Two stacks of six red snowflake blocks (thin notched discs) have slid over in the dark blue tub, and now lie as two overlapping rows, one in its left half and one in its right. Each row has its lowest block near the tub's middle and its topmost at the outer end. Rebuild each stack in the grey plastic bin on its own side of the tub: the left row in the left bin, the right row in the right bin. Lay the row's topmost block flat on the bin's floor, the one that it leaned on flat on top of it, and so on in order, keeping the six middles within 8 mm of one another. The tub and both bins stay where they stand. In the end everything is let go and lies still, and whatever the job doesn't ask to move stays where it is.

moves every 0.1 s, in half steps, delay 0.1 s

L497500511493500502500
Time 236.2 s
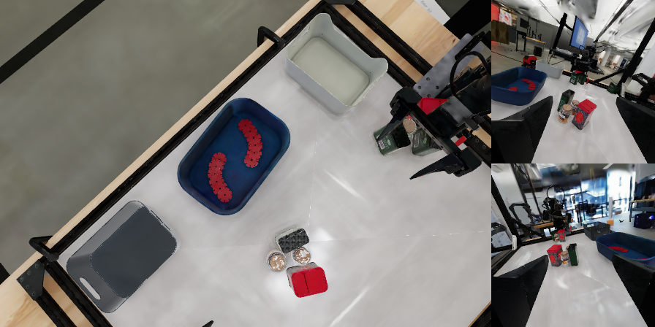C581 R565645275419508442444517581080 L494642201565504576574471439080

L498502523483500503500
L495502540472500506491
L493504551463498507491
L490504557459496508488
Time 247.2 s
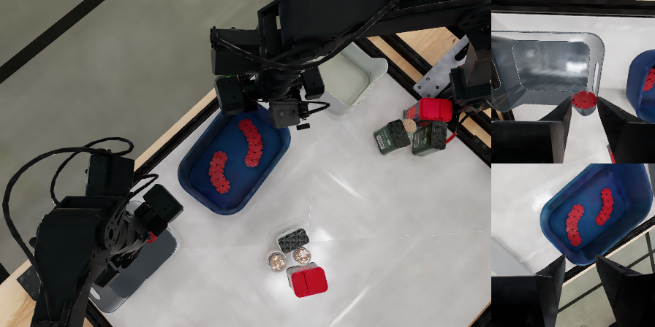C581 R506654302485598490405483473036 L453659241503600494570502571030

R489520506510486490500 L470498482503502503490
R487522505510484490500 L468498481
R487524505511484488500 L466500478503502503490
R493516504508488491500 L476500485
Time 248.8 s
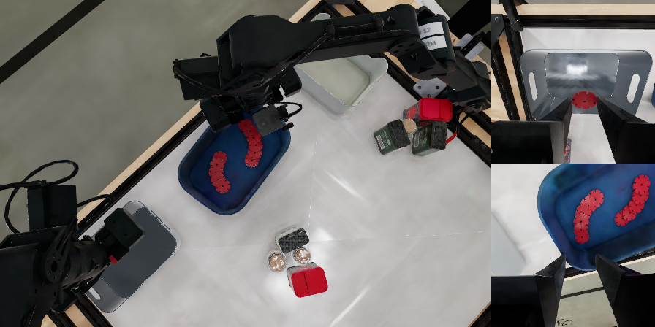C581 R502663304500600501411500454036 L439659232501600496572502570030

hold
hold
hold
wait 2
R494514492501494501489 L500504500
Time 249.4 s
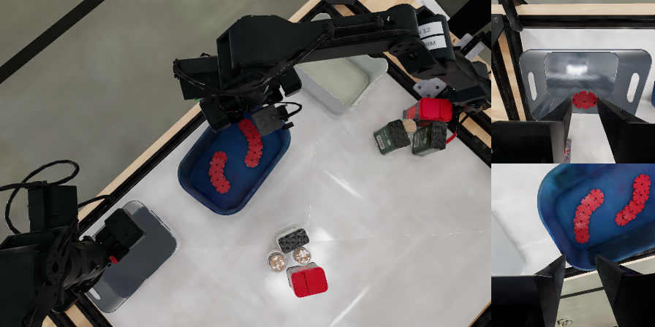C581 R502663304500600501411500454036 L439659232501600497572501569030

R488526489501492501489 L497506500
R487542485504488501476 L500512500501500501490
R487550488506486503482 L503514500
R490558490506482503482 L503516500
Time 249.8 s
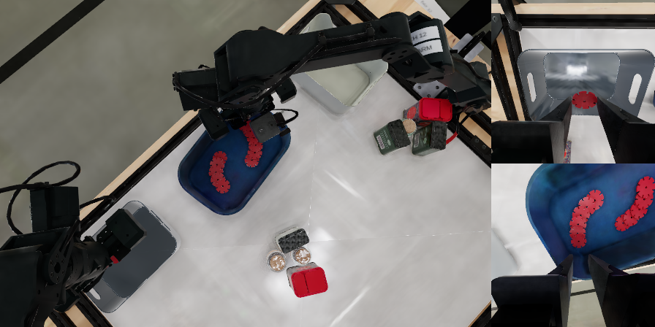C581 R500669302499600502414500449012 L439660232501600497572501569030

R493558493506482503493 L500518500
R497550497506486503500 L500518500
R499542501503490503500 L500518500
R500532500 L500518500503500500490
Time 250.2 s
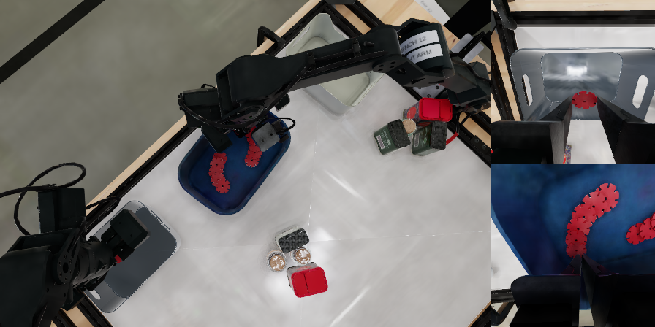C581 R499680300497600506420501440000 L439664232501600498572501569030

R499526499 L500518500
R499518499 L500518500
R500514500 L501518501
R497508497 L500518500
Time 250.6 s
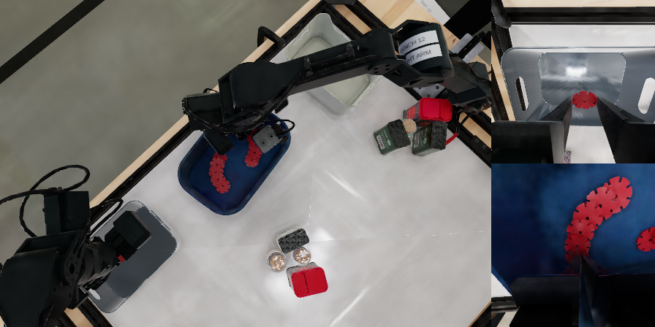C581 R499685301496600506422501438000 L439667232500600499572501569030

R494504497 L500518500
R486500492 L501518501501500501490
R479500491 L500518500
R477500489 L500518500
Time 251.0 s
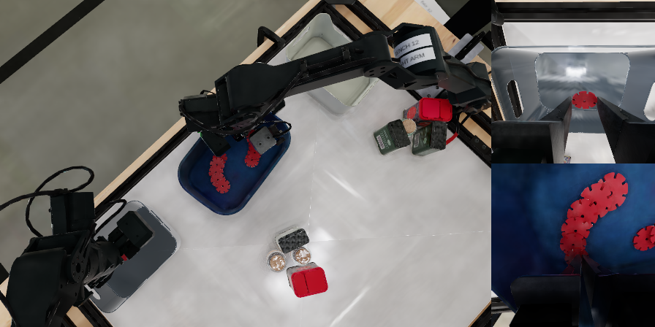C581 R497685300496600506422500438000 L439671232500600499572500569030

R479500491 L500518500
R487500493 L500520500
R494500497 L501518499
R499492499 L500518500501500501490
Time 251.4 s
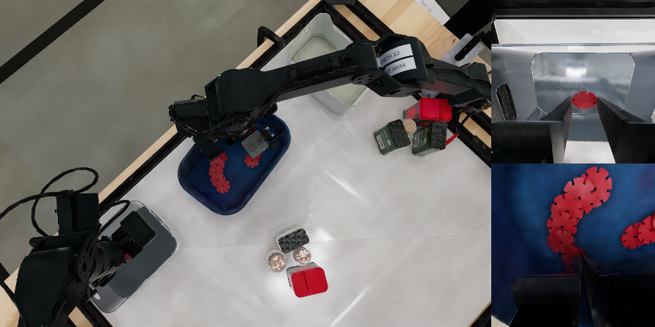C581 R493686298496600506422501438000 L439674232500600500572500569030

R499484499 L499518499
R501486499 L500512500
R503492503503500503536 L500510500
R503494503506502503536 L500510500
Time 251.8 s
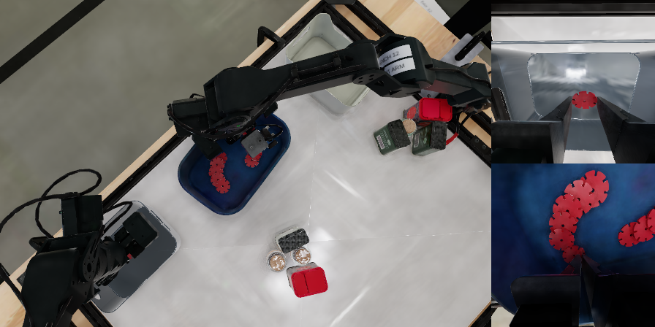C581 R494684298496600506422501438004 L439677232499600500572500569030

R504496501506502503527 L500512500
R503496500503500503507 L500508500
R504498501503500503500 L500508500
R503496503504500504500 L500508500
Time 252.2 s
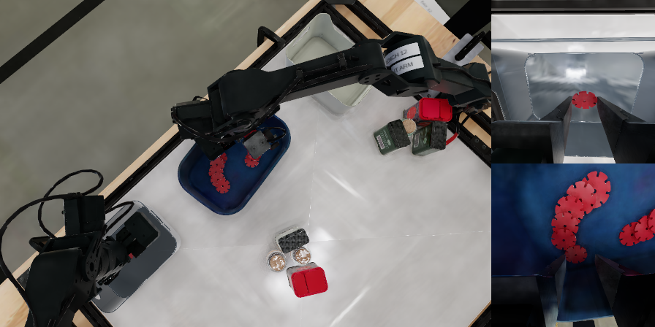C581 R494683298494599509421501439035 L439679232499600500572500569030

R503496503504500504500 L501510499
L500506500
hold
hold
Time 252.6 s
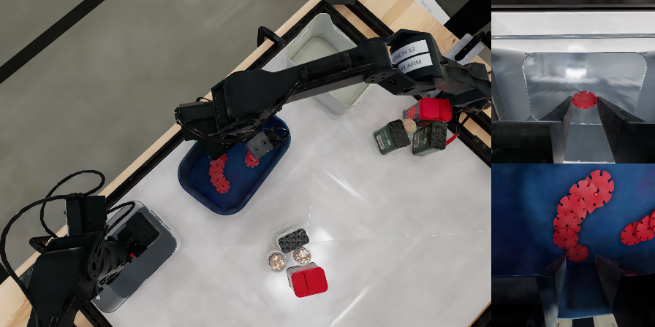C581 R495683299492599511421501438035 L439680232499600500572500569030

hold
R500500500501498501500 L500510500503498500490
L499518501
R501500501501494499500 L500522500
R500500500501492499500 L500516500
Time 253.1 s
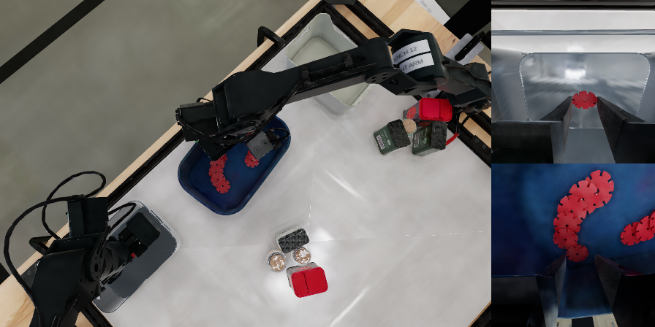C581 R495683299492599511422501438035 L439682232499600502572499570030

R500500500503490500500 L500514500
R500502500503490500500 L500512500
R500500503503490500500 L500508500499500499508
R500498503501490501500
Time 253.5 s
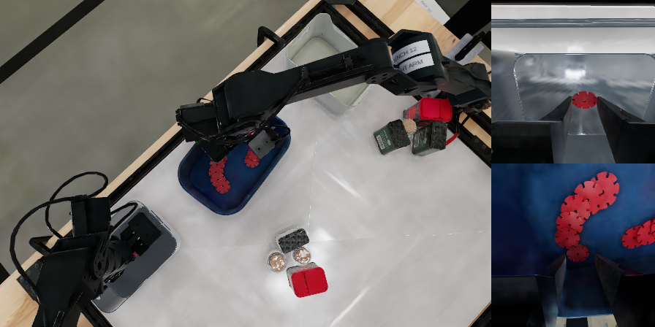C581 R495683299492599512426502433035 L439685232499600502572499570030

R500500500501490501500 L500500500500500500514
R500500500501490501500 L500500500500500500507
R500500500503490500500 L500498497
R500500500503490500500 L500492500
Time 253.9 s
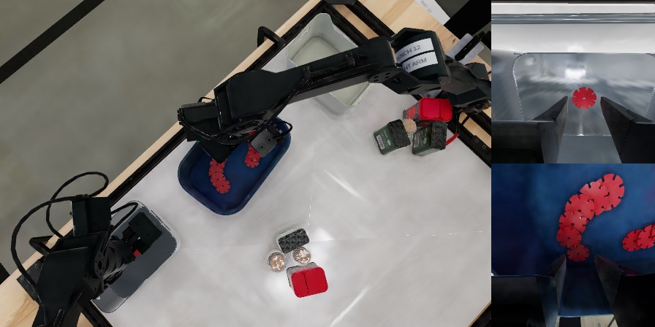C581 R495682299491599512431502428035 L439685232499600501572500570039

R499500501501490501500 L500482500
R501500501501490501500 L500472500
R500498503503490500500 L500456500
R500500500503490500500 L500444500
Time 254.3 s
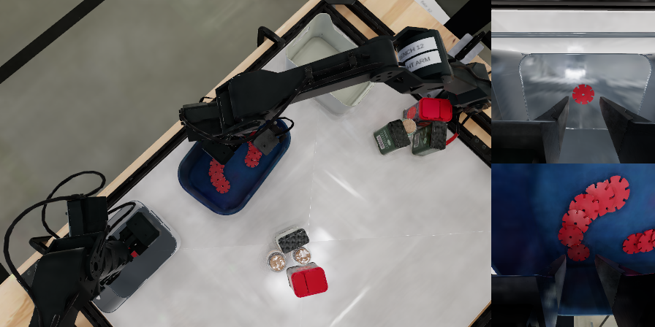C581 R495682299490599512436503424035 L439681232499600501572500570038

R500500500503490500500 L501438501
R500502500501492501500 L500442500
L500460500
R500500500501494501500 L500468500
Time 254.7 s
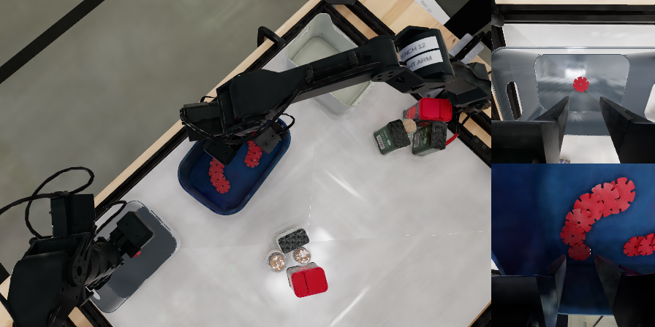C581 R495682299489599513440504420035 L439670232499600501572500570038

R500498500501494499500 L500470500
L500470500
R499498499501496501500 L500476500
R501502501 L501480501
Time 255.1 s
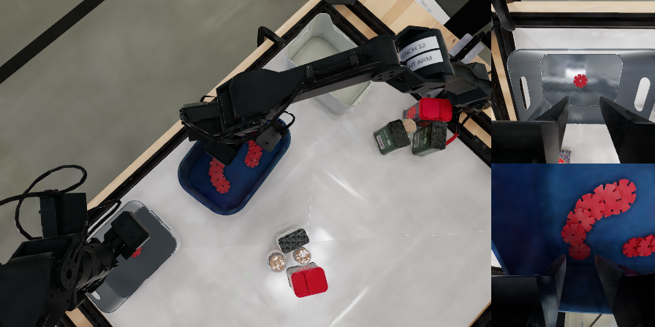C581 R495682299489599513442504418035 L439664232499600501572500570038

L500486500
L500488500
R499498499500496500500 L500488500
L501490499
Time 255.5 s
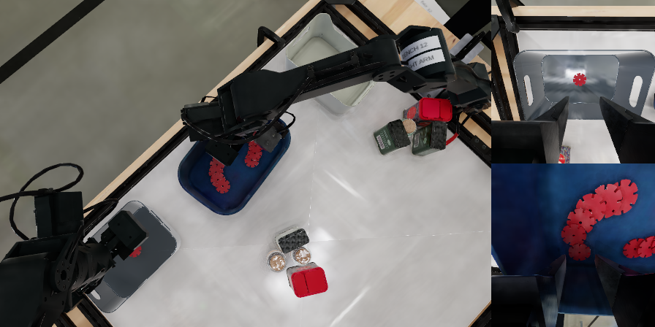C581 R495682299489598513443504418035 L439661233499600501572500569038

L500490500
L500490500
L501492501
hold
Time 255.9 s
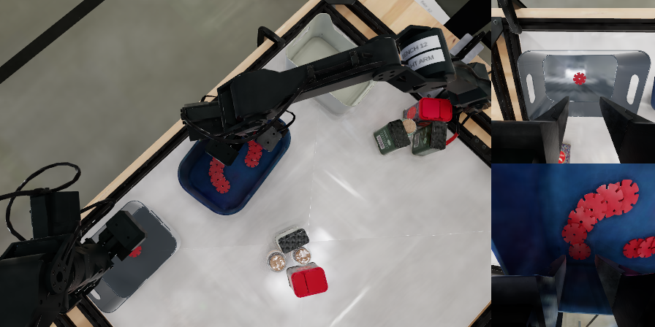C581 R495682299488598513444505417035 L439659233499600501572500569038

hold
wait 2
R500512500 L507500504
R499522501500498500500 L512500508
R500524500 L522500515
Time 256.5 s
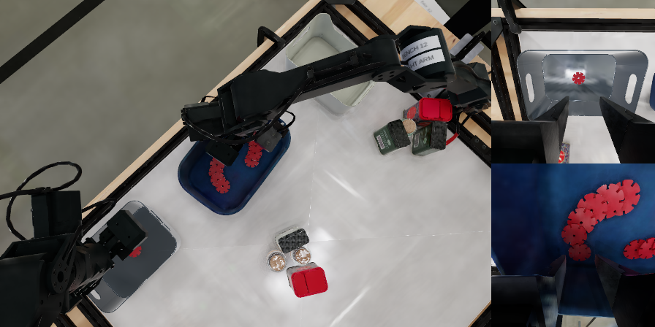C581 R495683299488598513444505417035 L440659233499600501572500570038

R501518501 L529502522499498499500
R499510501 L535500525
R501508501 L533500523497498497500
R500502500500500500485 L535500525
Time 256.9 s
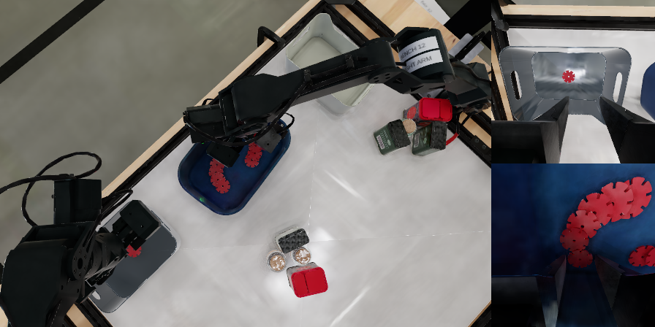C581 R495686299488598513445505417035 L445659237500600501571500570038

R500502500500500500485 L535498525
R499502501500500500491 L533500523
R500500500500500500491 L533500523499498499500
R500488500500508500491 L533500523
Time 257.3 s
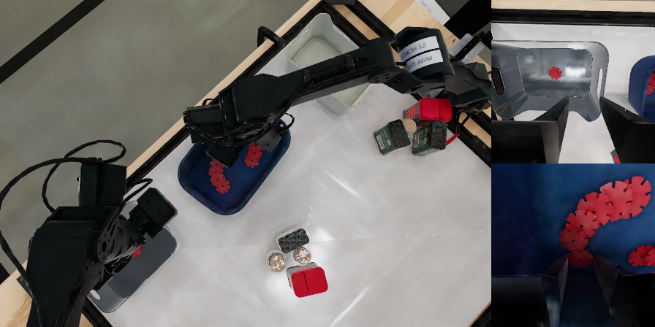C581 R495686299488598513445504417030 L452659242501600500571500571038

R500478500497516500490 L535500525
R501454501493528502490 L535502525499500499500
R503442503492538503490 L535500525
R509434508492542503490 L533500523497498497500
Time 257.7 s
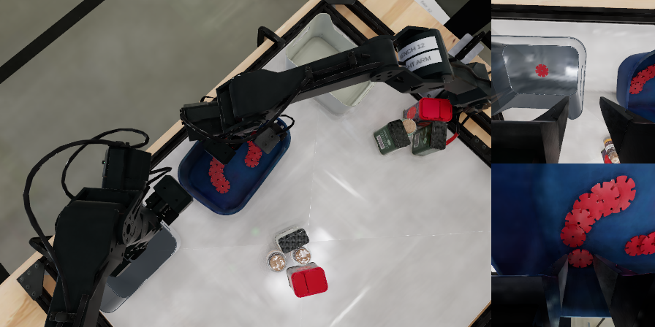C581 R495681300490599513434503425030 L459660247501600499570500571038

R516436512492542500490 L535500525
R527442518492542500490 L535502525
R533450523493542502490 L533502523499500499500
R542460529493542502490 L533502523
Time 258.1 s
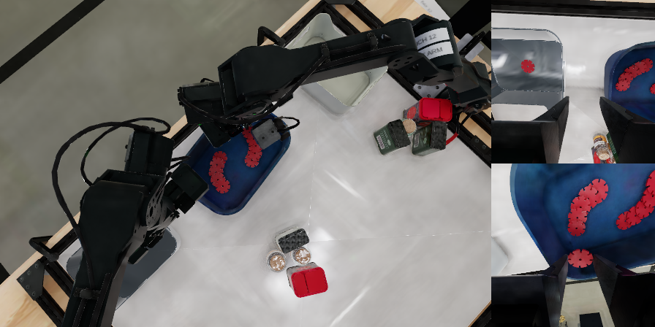C581 R499669302492599510415499447030 L466660252502600497569500572038

R545466531493542502490 L533504523497498497500
R547474534493542499490 L533506523
R550480534493540499490 L532508525
R552486536494542500490 L533510523499498499500
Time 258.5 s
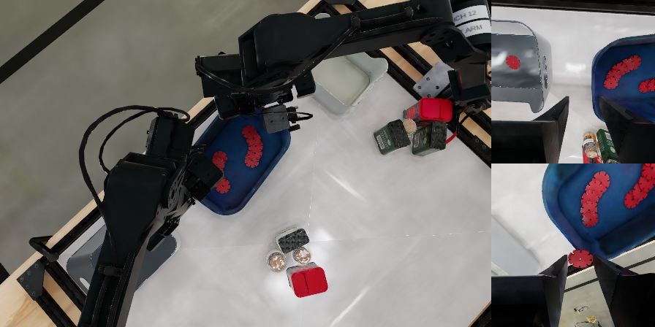C581 R508663309495600508404497474030 L472661256504600496569500573038

R552490536494542500490 L533512523
R552494536494542500490 L532514522
R552496536494540500490 L532516522499500499500
R552496536494542500490 L530520521
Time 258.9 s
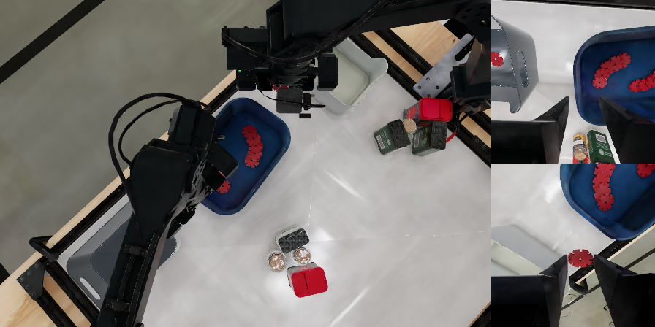C581 R518661316498600506400497503030 L479664261504600496568501573038

R552496536494542500490 L527524518497498500500
R553498537496542499490 L524526518499498499500
R553498537496542499490 L523530516
R552498536496542499490 L520534514500498497500
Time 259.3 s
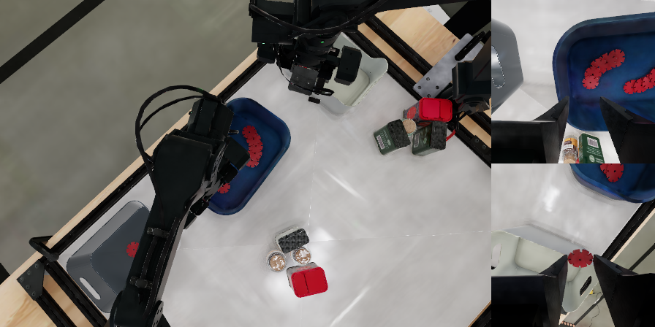C581 R529661323500600504405499531030 L484669264504600494567502574038

R550498534496540499490 L516536512
R532498522499524499490 L510522507
R526498519499522499490 L504522504
R529498519499522499490 L504522504497500500500
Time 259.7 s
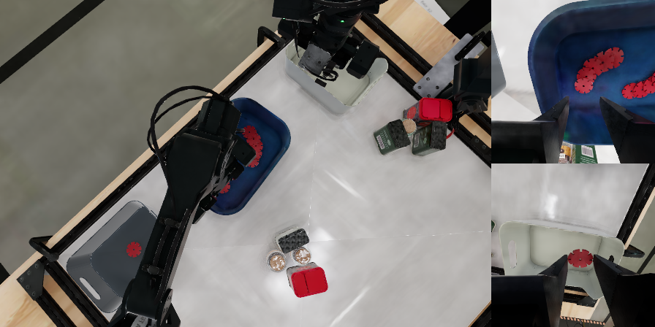C581 R537661329502600502415500553030 L487675266506600494567501575038

R530498521499524499490 L504522504
R520498514499516499490 L504516504
R516498510499510501490 L503512500
R514498511499508501490 L501512499
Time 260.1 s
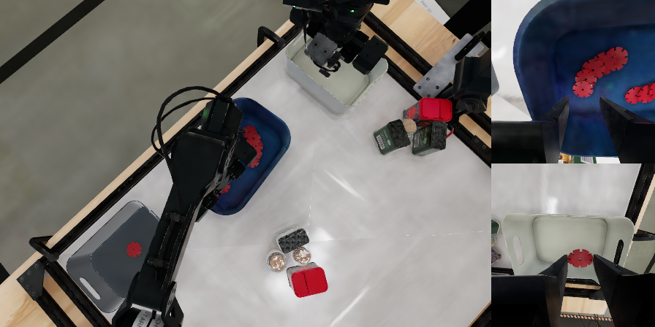C581 R542660333503600501423502563030 L487678267505600493567502575038

R514498511500508500490 L503512500
R509498508 L501510501
R509498505500504500490 L501508501499500499500
R509498505 L500508500
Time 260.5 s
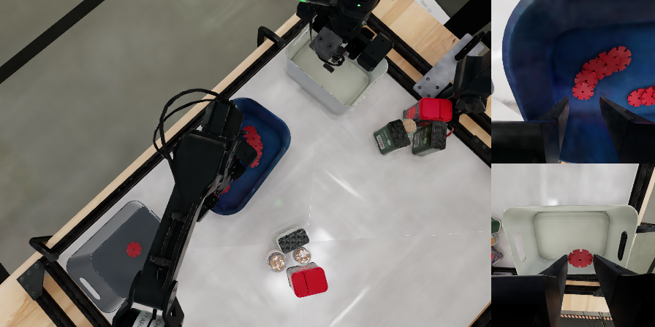C581 R545660334503600500425502567030 L488680267505600493567502575038

R507498507500504500490 L500506500
R509498505500504500490 L500508500
R507498504 L500506500
R503498503
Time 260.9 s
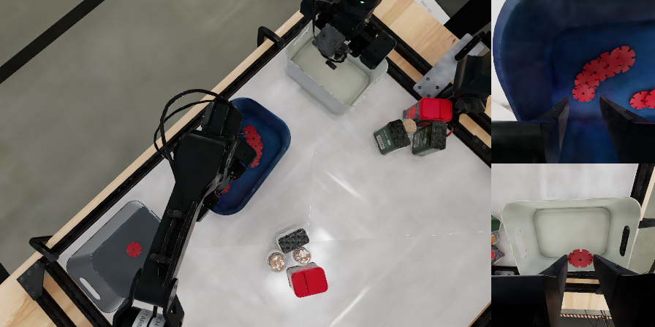C581 R546660336504600500427503568030 L487682266506599492566502575038

hold
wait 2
R500514494 L501512501503496503500
R500530489 L503522503506492506500
R500548486499498501490 L503524503504494504500
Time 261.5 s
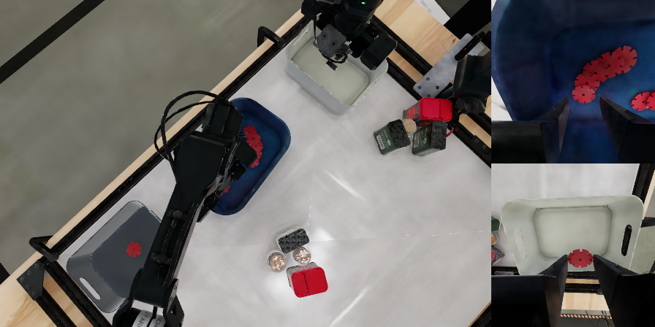C581 R547662335503600500427502568030 L488683267505600493565502576038

R500558486 L501518501
R501562490499498501490 L500510500
R501562493499498501490 L500506500
R498560496499496501490 L500504500499500501484
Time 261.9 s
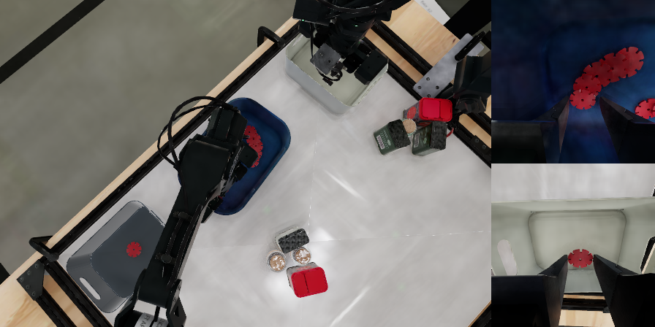C581 R547673333503600499426502567030 L488686267504600495564501577038

R498558496 L500504500499500501484
R499544499499498501490 L499504499499500501490
R500534500 L499502499500500500492
R499522501 L499492499500502500492
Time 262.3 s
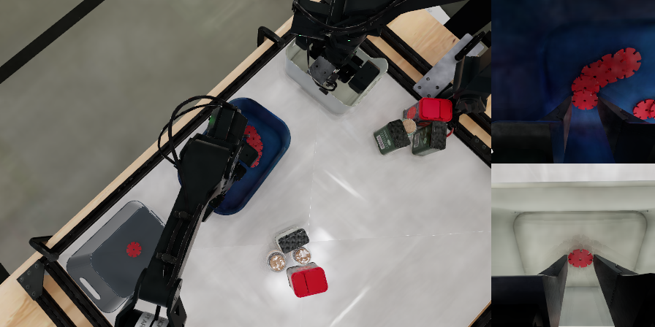C581 R547683332502600499425502566030 L488686267504600495564501577030

R500516500 L499482499500502500492
R500506500500498500507 L500464500
L500452500
R500502500500500500514 L494446497501502501490
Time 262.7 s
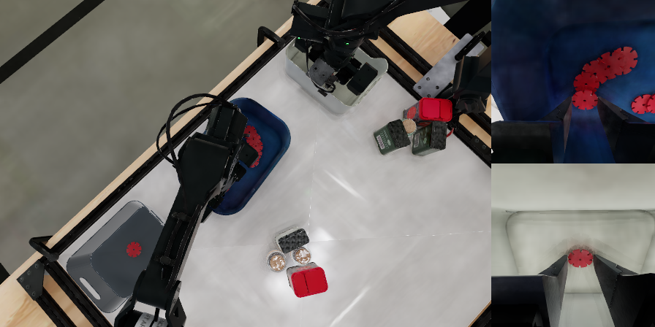C581 R547686332502600498425502566031 L488682267504600495564502577030

R500502500500500500505 L491446495
R503498500 L484450490
R500492500 L480452486503502500490
R499480501501496501500 L473458482
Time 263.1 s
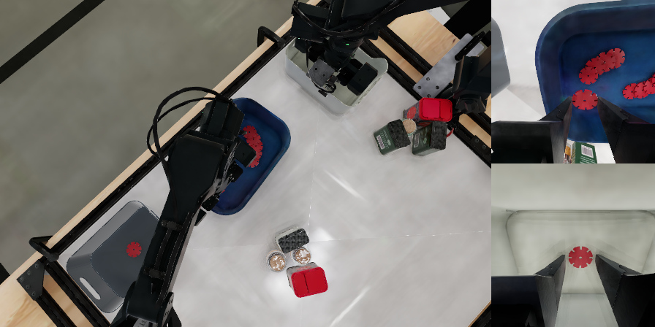C581 R547686332502600498425503566036 L486672265503600495565502576030

R497470500501490501500 L471462478503502503490
R497452500504482501500 L468468475
R496436499506478503500 L465474475501502501490
R487432493506476503500 L464478474503504500490
